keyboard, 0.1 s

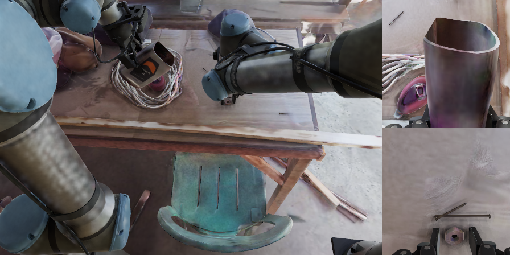R 89 751 626, 0 100 0, 99 0 11, 38. L -195 590 658, 28 96 -3, -10 0 -100, 57. Camera 764, -5 82 56, 100 6 0

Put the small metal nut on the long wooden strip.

R> f1 L> x41
